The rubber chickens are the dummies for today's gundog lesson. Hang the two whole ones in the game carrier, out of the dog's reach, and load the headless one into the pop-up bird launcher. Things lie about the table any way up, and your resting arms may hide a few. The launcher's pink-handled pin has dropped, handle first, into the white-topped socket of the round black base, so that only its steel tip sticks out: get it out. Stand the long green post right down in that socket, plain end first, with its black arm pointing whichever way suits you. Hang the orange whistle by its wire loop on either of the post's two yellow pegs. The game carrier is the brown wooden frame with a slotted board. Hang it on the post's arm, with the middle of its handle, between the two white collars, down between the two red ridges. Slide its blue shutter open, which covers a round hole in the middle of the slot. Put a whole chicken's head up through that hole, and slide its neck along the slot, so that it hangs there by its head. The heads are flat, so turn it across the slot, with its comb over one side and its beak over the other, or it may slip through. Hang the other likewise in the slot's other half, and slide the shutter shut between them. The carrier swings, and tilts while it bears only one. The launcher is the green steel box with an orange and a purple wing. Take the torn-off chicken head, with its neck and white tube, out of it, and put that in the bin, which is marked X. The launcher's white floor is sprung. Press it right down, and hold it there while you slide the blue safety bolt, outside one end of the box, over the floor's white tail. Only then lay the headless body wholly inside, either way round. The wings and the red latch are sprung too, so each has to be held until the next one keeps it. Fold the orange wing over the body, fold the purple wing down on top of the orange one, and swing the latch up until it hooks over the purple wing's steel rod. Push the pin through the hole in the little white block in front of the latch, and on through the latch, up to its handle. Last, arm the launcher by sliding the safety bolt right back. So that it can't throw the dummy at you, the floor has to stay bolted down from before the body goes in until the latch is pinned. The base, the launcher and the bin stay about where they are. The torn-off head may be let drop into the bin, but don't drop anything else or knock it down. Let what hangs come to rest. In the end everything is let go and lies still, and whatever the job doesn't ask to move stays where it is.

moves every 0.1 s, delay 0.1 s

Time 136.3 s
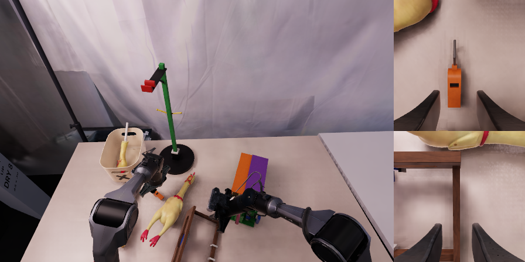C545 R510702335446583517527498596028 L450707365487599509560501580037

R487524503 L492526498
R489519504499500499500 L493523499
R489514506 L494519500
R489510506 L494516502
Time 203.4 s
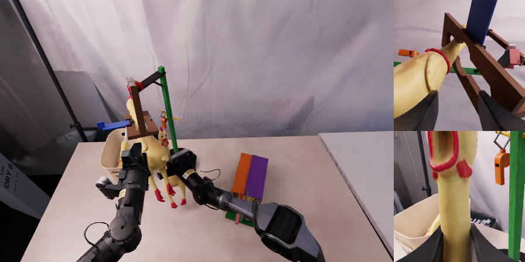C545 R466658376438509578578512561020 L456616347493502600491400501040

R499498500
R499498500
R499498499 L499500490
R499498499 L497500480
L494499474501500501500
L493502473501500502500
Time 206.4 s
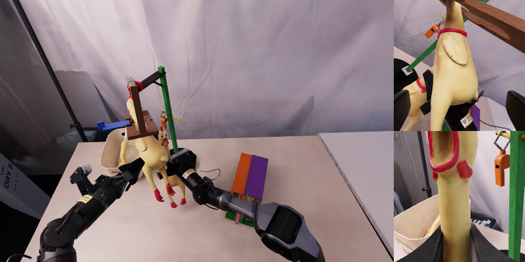C545 R466658376438509578578512561019 L450624336538527588569428492098

L505507502496508499500
L505507502496508499500
L505507502497508499500
L505505502498506499500
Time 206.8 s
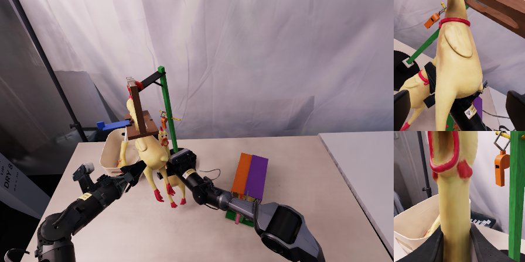C545 R466658376438509578578512561019 L451627336544532584570430490098

L504502502499504498500
L503500502499502497500
L503499502499502497500
L503498503500502497500
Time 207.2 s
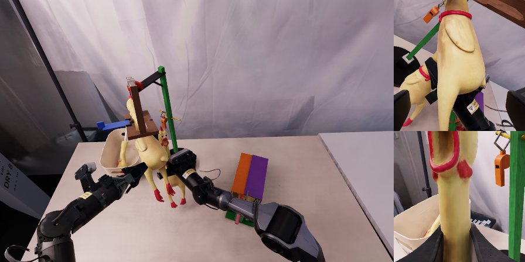C545 R466658376438509578578512561019 L451628336545533583571430489098

L503498503500501497500
L502498502500501496500
L502499502499501497500
L502499501
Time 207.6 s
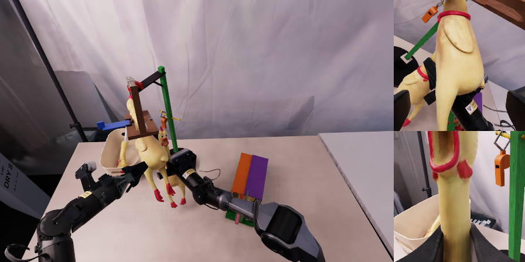C545 R466658376438509578578512561019 L452627336547532582570429488098

hold
hold
hold
hold
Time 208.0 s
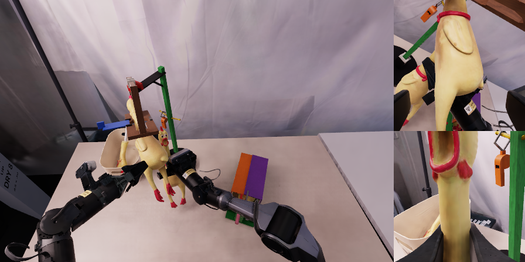C545 R466658376438509578578512561019 L452627337547532582569428489098

L506503509
L511506517
L513509524
L512510526501497500500
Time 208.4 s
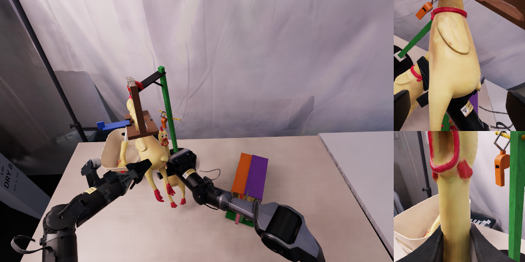C545 R466658376438509578578512561019 L455628339549532581568427487098

L510511524500497501500
L508511522500497501500
L504510514
L503508511
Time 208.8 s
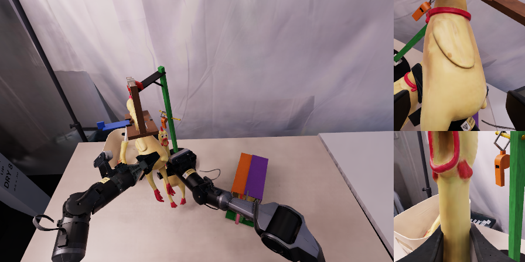C545 R466658376438509578578512561019 L459631348548532582567427489098

L504507511
L504508511
L503506508
L502504507
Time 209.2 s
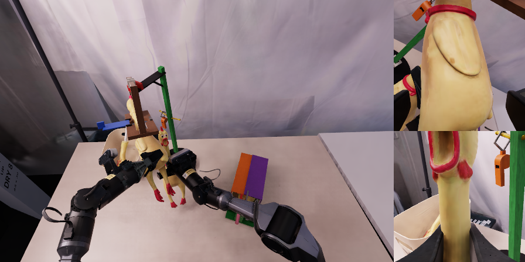C545 R466658376438509578578512561019 L461633351548532582567427489098

L502504507
L502503507
L502502507
L503502507
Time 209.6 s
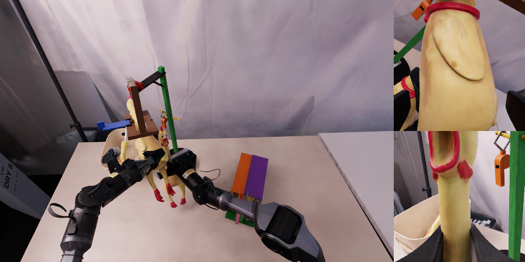C545 R466658376438509578578512561019 L462634353548533581567427490098

L502501506
L500499504
L499498502
L499498502
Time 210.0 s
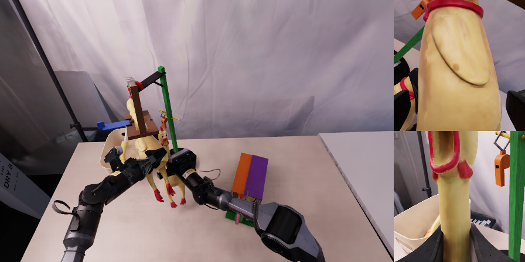C545 R466658376438509578578512561019 L462634354548533581567427490098

L499498501
L499498501
hold
hold
hold
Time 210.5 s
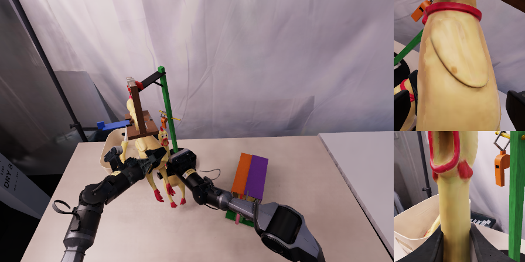C545 R466658376438509578578512561019 L462634355547532582568427490098

hold
hold
L500500500500500500483
L500500500500500500483
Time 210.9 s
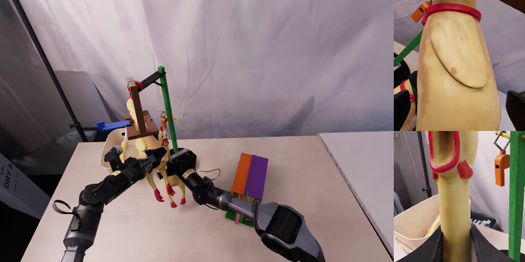C545 R466658376438509578578512561019 L462634355547532582568427490090

L500500500500500500492
hold
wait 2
L500500500500500500492
L500500500500500500492
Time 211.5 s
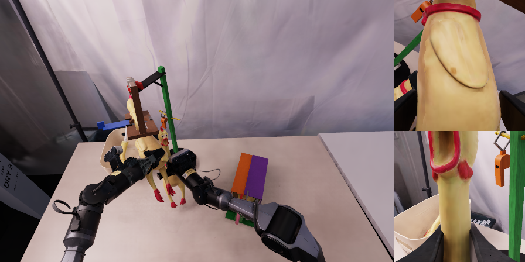C545 R466658376438509578578512561019 L462634355547532582568427490078

hold
hold
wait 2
L499501500500500500491
L499501500500500500491
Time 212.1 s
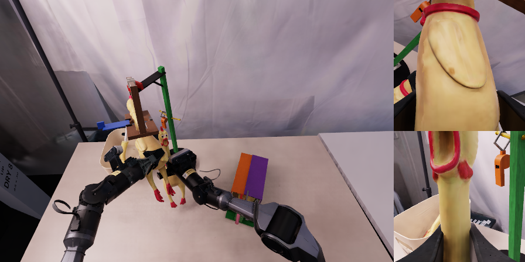C545 R466658376438509578578512561019 L462634355547532582568427489072

L499501500500500500494
hold
hold
hold
L500501500500500500460
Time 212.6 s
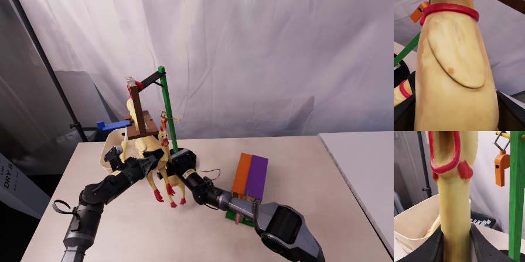C545 R466658376438509578578512561019 L462634355547532582568427489068

L500501500500500500460
L500501500500500500460
L500501499500500500460
L500501499500500500460
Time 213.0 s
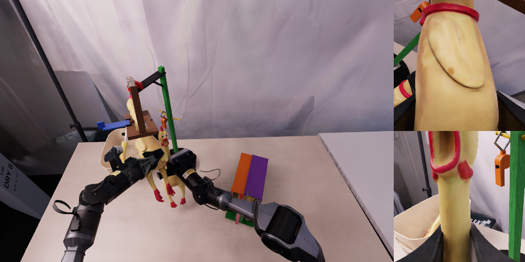C545 R466658376438509578578512561019 L462634355547532582568427489067

hold
hold
hold
hold
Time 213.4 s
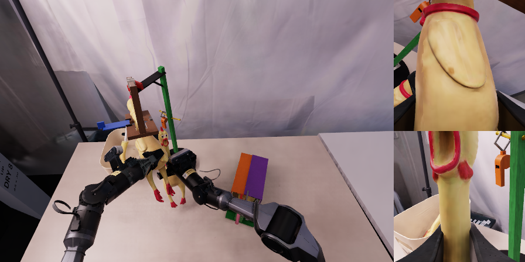C545 R466658376438509578578511561019 L462634355547532582568428489067

R504503503
R508506505
R511509507
R515510509
R517511511
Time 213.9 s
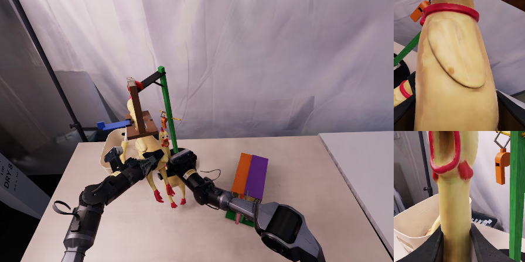C545 R467659376437509577577513562019 L462634354547532582568428489067

R518512511
R526496509503502500490
R534482507505502502490
R540467497508501505490
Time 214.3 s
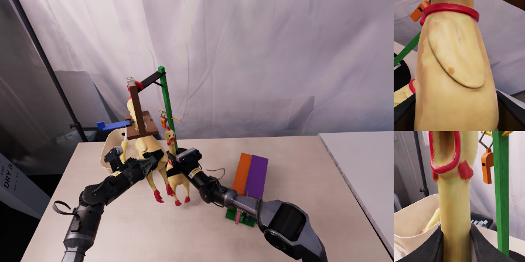C545 R473658378437507578578513561019 L462634354547532582568428489067

R542458487509499507490
R541457478510497509490
R540459474510496511490
R540460474510496512490
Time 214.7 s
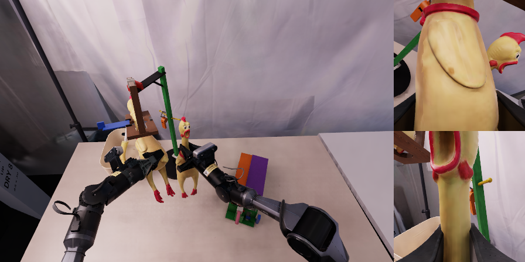C545 R488640373436489576575515564019 L462634354547532582568428489067

R540460475510497513490
R527476485507498508490
R514492494503499503490
R504506500
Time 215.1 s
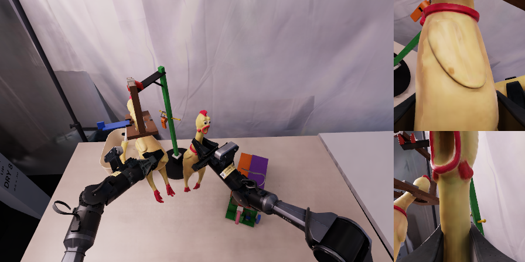C545 R497626367437473573571519568019 L462634354547532582568428489067

R502512503
R502512503
R502512503
R501510503
